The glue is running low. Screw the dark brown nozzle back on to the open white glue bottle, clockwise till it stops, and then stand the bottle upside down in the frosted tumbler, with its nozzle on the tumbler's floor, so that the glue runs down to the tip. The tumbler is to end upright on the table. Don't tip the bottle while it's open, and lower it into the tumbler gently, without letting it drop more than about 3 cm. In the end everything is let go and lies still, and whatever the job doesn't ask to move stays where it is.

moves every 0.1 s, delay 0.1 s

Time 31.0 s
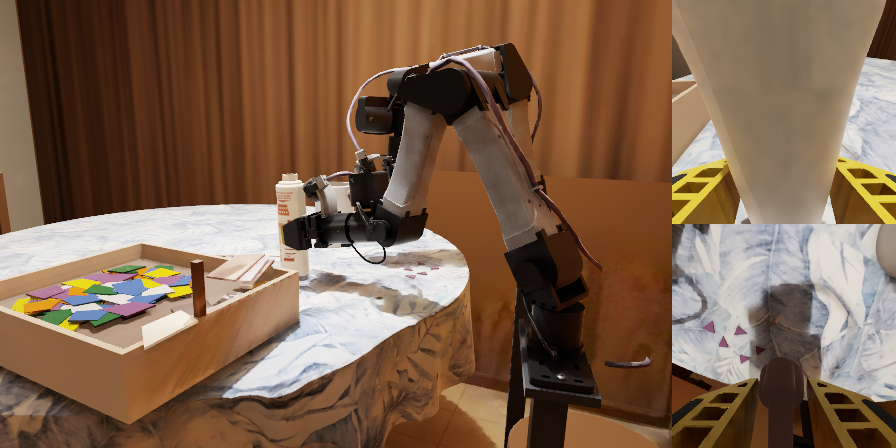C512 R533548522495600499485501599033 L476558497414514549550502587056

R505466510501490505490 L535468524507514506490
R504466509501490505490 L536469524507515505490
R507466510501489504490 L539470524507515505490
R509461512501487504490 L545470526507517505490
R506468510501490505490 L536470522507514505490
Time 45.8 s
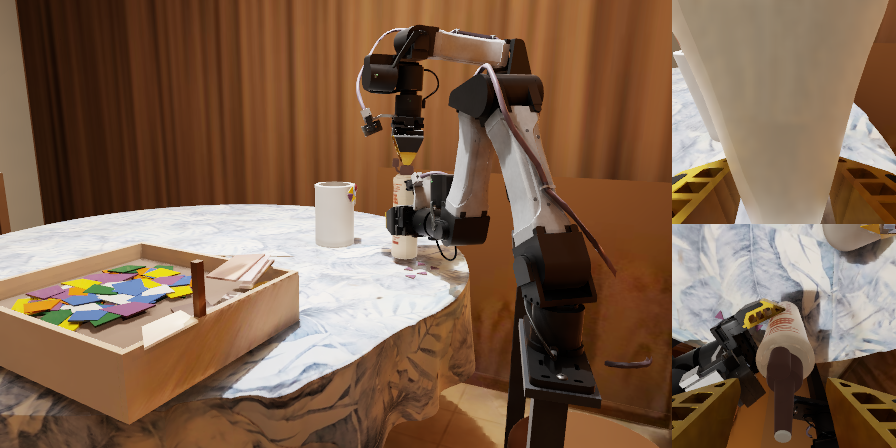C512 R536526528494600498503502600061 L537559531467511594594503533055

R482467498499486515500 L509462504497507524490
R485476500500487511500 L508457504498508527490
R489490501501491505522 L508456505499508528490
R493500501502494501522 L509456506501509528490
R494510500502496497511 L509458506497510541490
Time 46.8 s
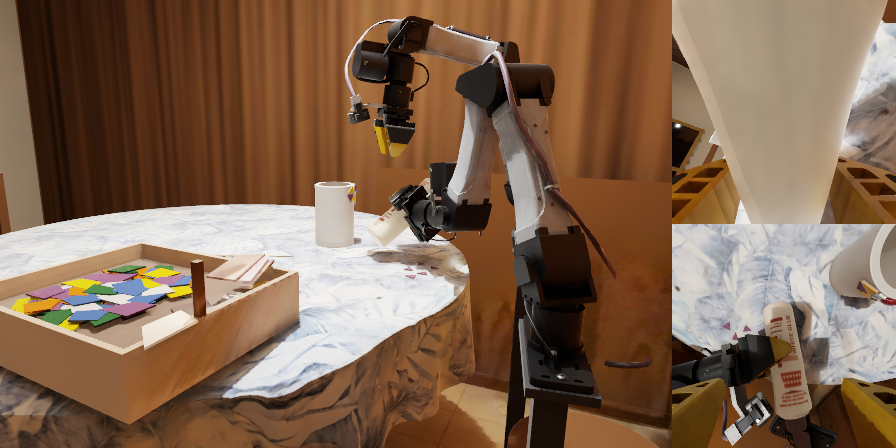C512 R528524527489599497486502599083 L536556531466517593553585504055

R495513500501498496500 L508463506495510545490
R494515500501498496500 L509463506496510545490
R496511500501499497500 L509463506500510533490
R497507500501499498500 L509463506500509531490
R497506500501499498500 L510463507500509530490
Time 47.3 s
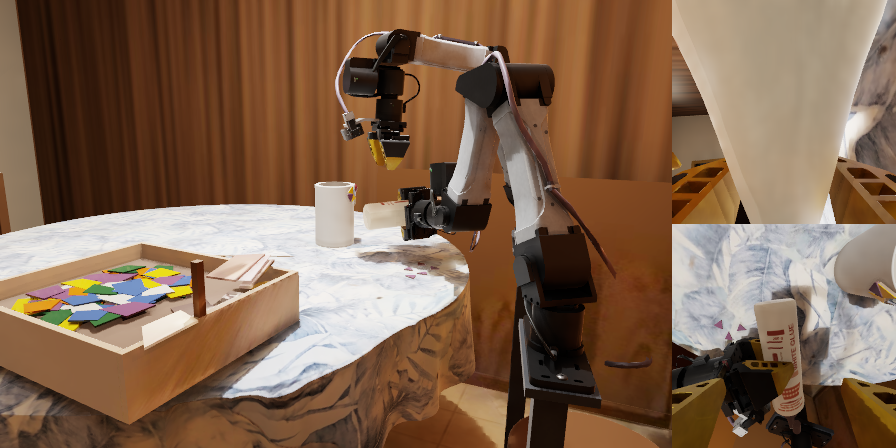C512 R526530527495600498484501599083 L536556531466517593505599484055

R496507499 L510463507500510531490
R495508499501499498500 L509463506500510531490
R496505500 L509463507502509526490
R496504500500499499500 L510463507505508517490
R496504500500499499500 L510463507508508509490
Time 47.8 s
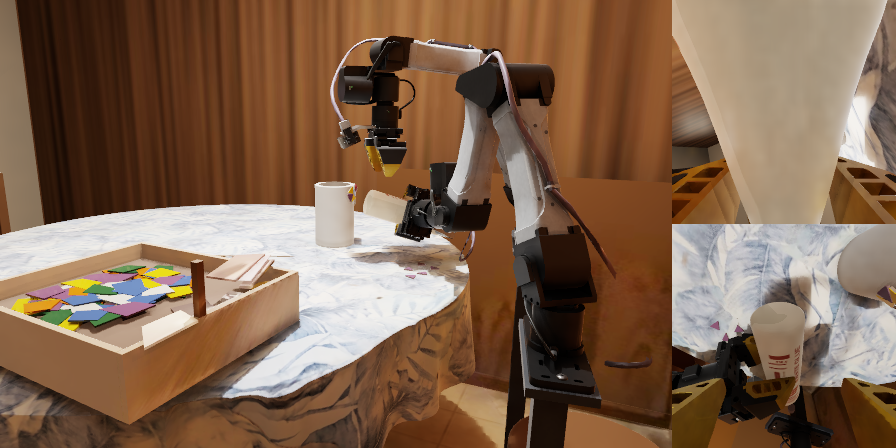C512 R525534527498600499484500599083 L536556531466517593471592473055

R497502500 L510463506509507505490
R498501500 L510463506510507502490
L509463507510507501490
R499498500 L509463506511507500490
L510463507511507500490
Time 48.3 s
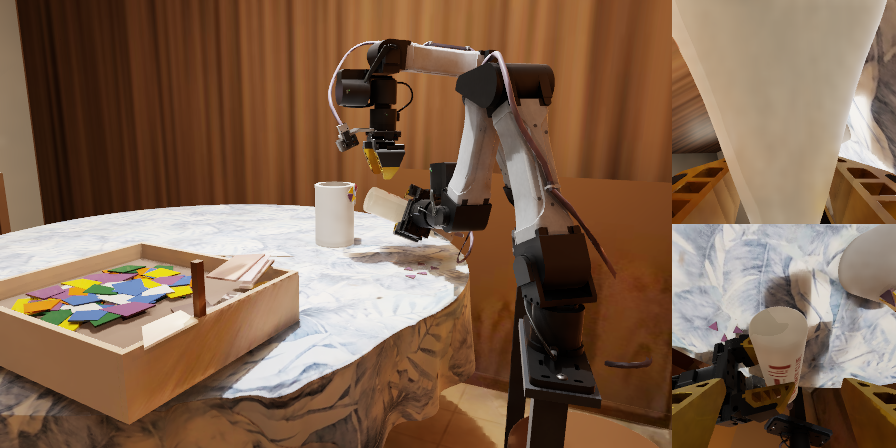C512 R524535527499600500483500599083 L536556531466517593465589471055

R499498500 L510463507511507500490
R499498500 L510463507511507500490
R499498500 L510463507511507500490
L510463507511507500490
L510463507511507500490
L508466506510506500490
L508476505507505499490
L505489504504504499490
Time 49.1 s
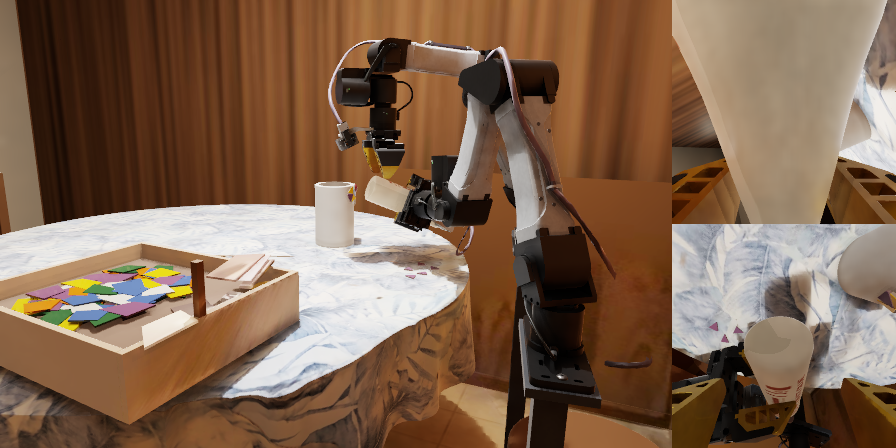C512 R524534527499600499483500599083 L537549531468510594463590478055

L504497503502503498490
L504498503501503498490
L503498502
L503498502
L503498502
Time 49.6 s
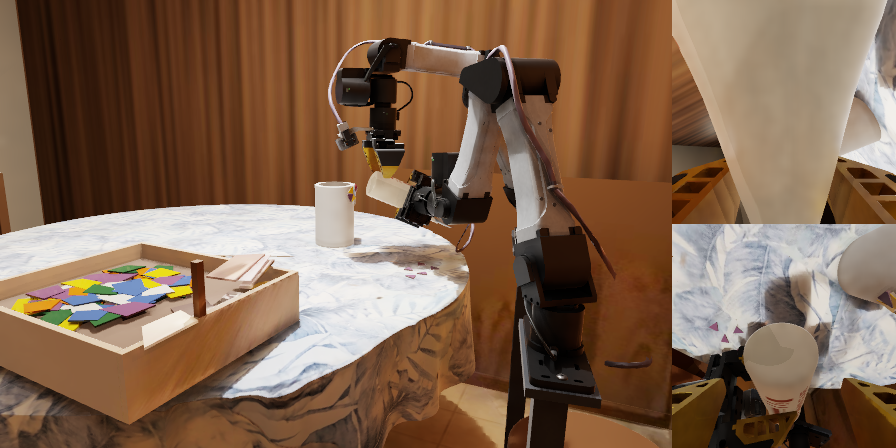C512 R524534527499600499483500599083 L538547532469508595463591480055

L503498502
L503498502
L503498502
L502498502
L502498502
L502498502
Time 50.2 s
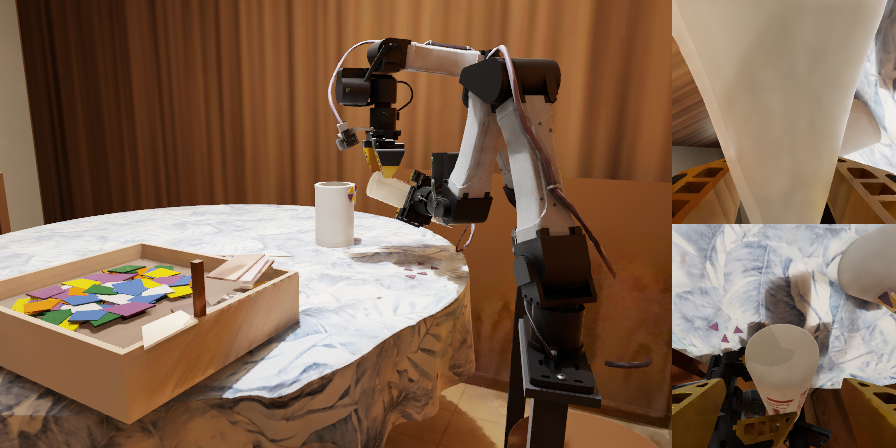C512 R524534527499600500483500599083 L538547532470508595463591480055

L501498502
R499504500 L501498502
R499507501501501499500 L501498502
R500514502501502497500 L502498502
R500519502501503497500 L502498502
R501521501501503497500 L501498502
R503521501501503496500 L501498502
R503518501501503497500 L501498501
R503516501500503497500 L501498501
R504516502500503497500 L501498501
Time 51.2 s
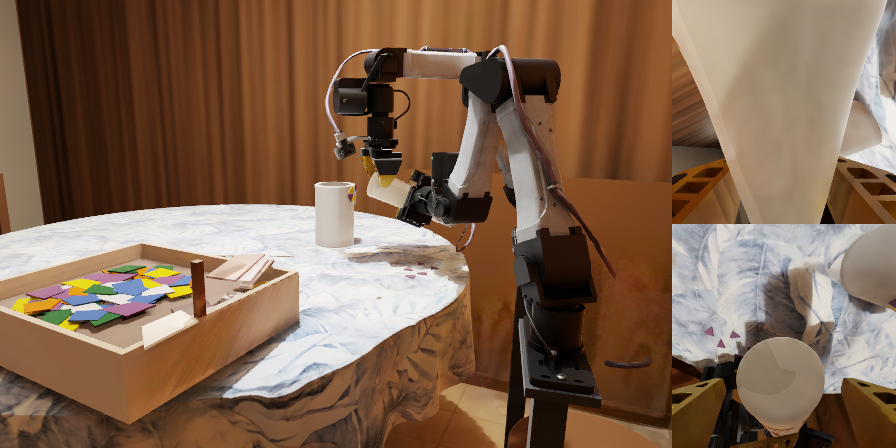C512 R523540527500600500484500599083 L538547532471508595464591481055

R503513501500503498500 L501498501
R504513501501503498500 L501498501
R504512500 L501498501
R504510501 L501498501
R504507500 L501498501
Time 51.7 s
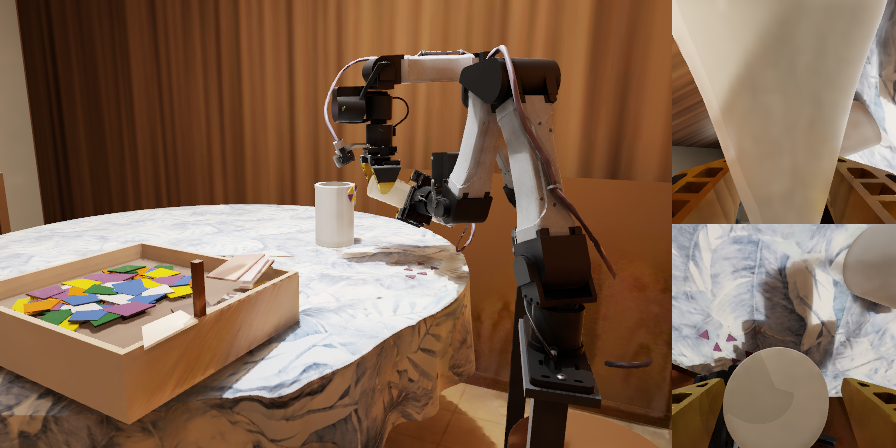C512 R523543528501600500485500599083 L538547532471509595464591481055

R504505500 L500498501
R504505500
R504505500
R504505500
R504505500
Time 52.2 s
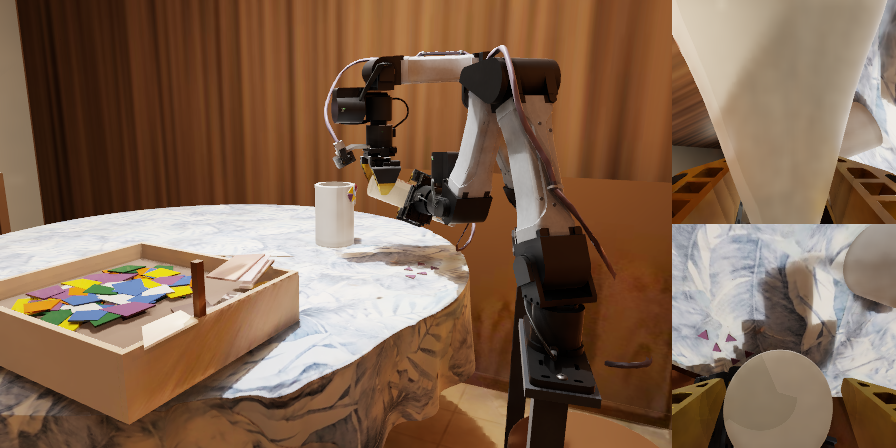C512 R523544528502600500486500599083 L539547532471508595464592481055

R504502500
R503501500
R503501499
R502501499
R502501499
R502501500
R502501500
R503501499
R503501499
R503501500
R503500500
R502500500
R502500499
R502500499
R502500499
R502500499
R502500499
R502500500
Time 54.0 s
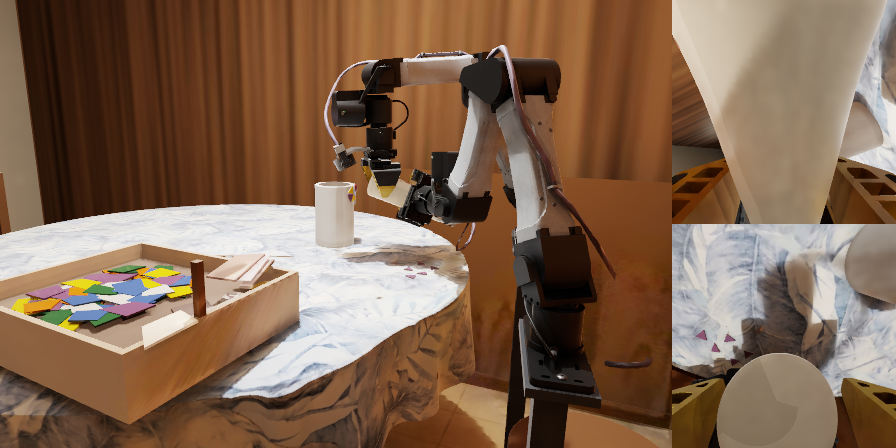C512 R524545528503600500487500599083 L539547532471508595464592481055

R502499500
R501498500500500501460
R501497499500500501460
R501497499500500501460
R501497500500500501460
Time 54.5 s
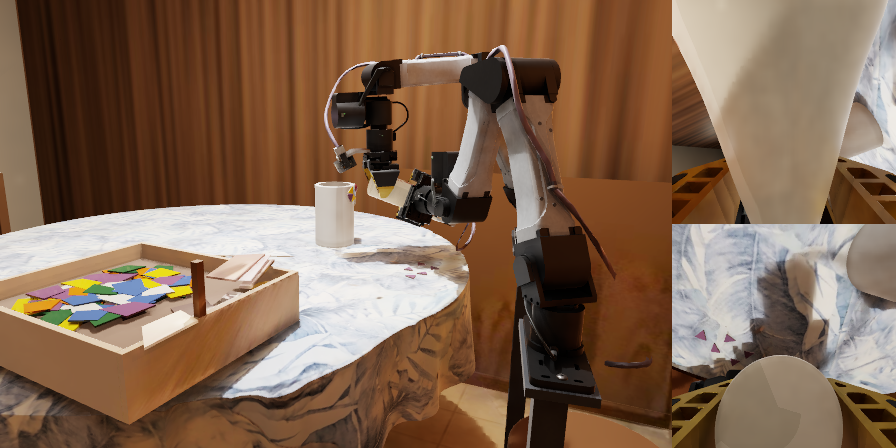C512 R524545528503600500487500599056 L539547532472508596464592482055

R501497501500500501460
R501497501500500501460
R501497500
R501497500
R501497500
R501497500
R501497500
R501497500
R501497500
R501497501
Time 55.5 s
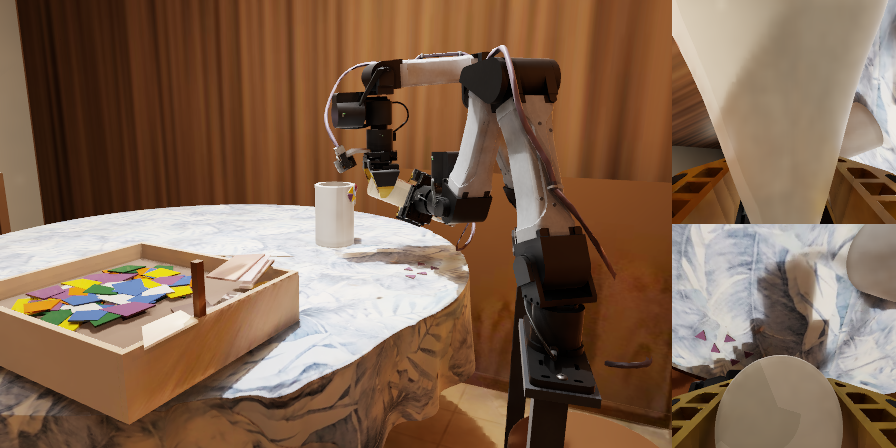C512 R524545528503600500487500599055 L539547532472508596464592481055

R501497501
R501497501
R501497500
R501497500
R501497501
R500497501
R501497501
R500497500
R500497500
R501497500
R500497500
R500497500
R500497501
R500497501
R500497500
R501497500
R500497500
R501497500 L500502500500500500540
R501496500 L500504499499500500540
R501495501 L501507498498500500530
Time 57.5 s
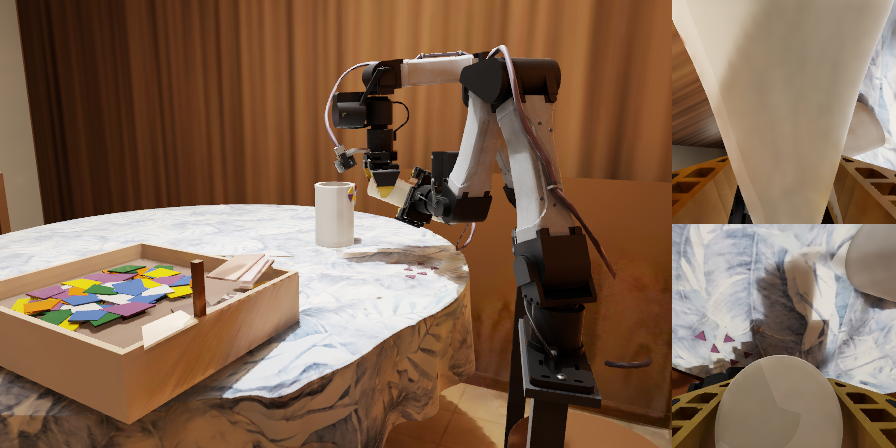C512 R524546528503600501487500599055 L539545533472506596464592484078

R501493500 L502523495493500499500
R501494500 L503525489493500499500
R500494500 L504525484493500499500
R500494500 L508524470493499499500
R500494501 L512522459493499499500
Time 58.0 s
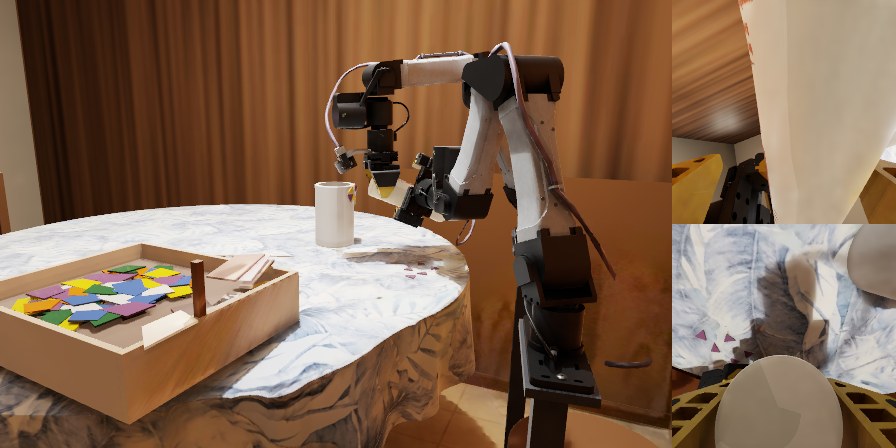C512 R524546528503600500488500599055 L539542531472503596464592487094

R500488502 L514521454493499499500
R499482502500500503490 L515522454492499499500
R495468503500500508490 L513529462490499499500
R491455505499501514490 L511533471490499499500
R487444507499502520490 L507534482489499499500
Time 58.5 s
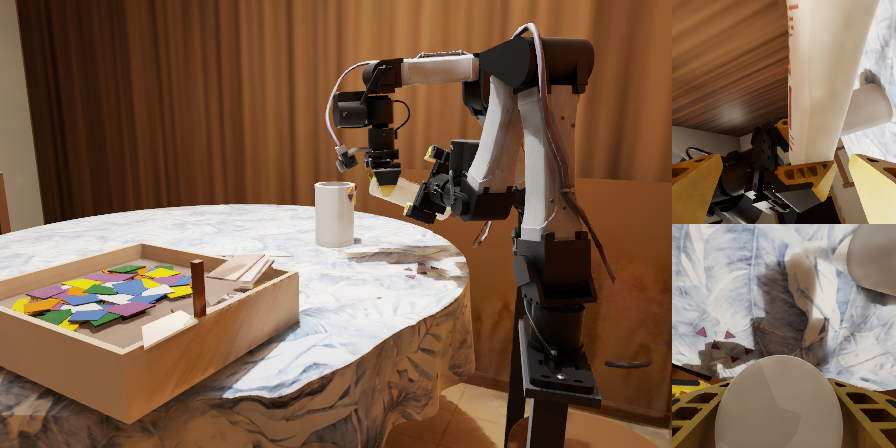C512 R525544528503600500488500599055 L543536516470498595463592491094

R486437510499503523490 L505537488488499499500
R487442510499503521490 L504537491488500499500
R487444512499504522490 L504539492488500499500
R486445513499504523490 L505539492488500499500
R486448512499504522490 L505539493488500499500
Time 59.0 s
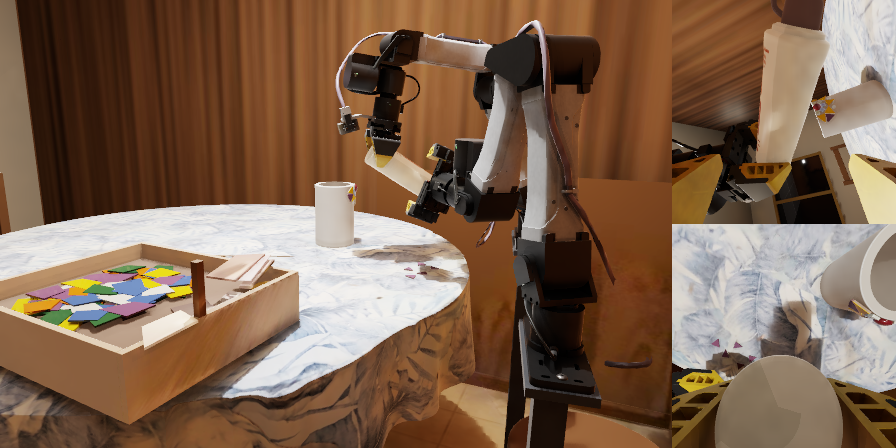C512 R521528530482598499490499599055 L543535514470497595463592491094

R487444513500504523490 L504539493488500499500
R486441513500504524490 L504539493488500499500
R487443513499504523490 L504539493488500499500
R488441514499504524490 L504539493488500499500
R489438515499504525490 L504539493488500499500
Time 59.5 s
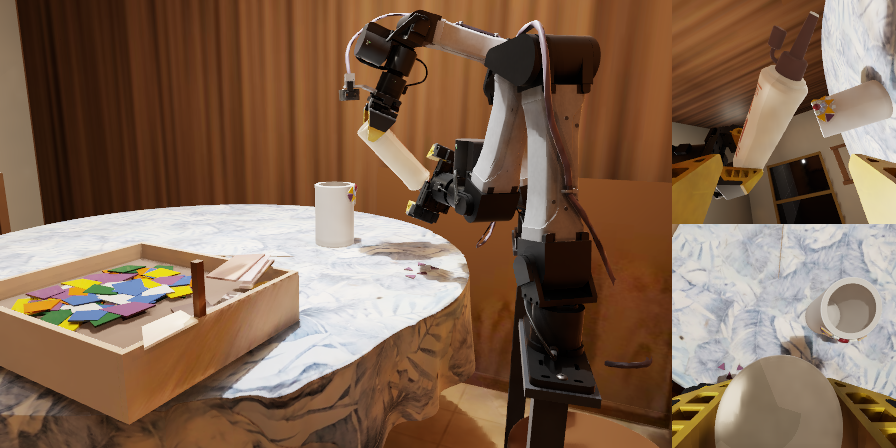C512 R517514533460592499494498600055 L543535514470497595463593491094

R490441513500504524490 L504539493488500499500
R491438514500504524490 L503534495489500499500
R490435515500504525490 L502525497492500499500
R491438515500504524490 L501515498495500500500
R491436517500504525490 L501511499496501500500
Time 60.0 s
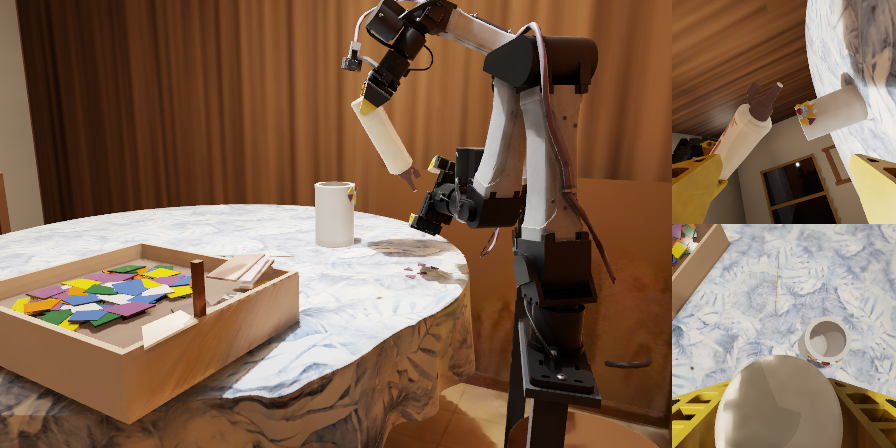C512 R512500536440580500498499600055 L544542512469504595464592485094

R491434519501504527490 L501511499496501500500
R492439517501504524490 L501511499496501500500
R491445523501504523490 L501510499497500500500
R486451529501504522490 L501510499497500500500
R485457527502503520490 L501510499497500500500
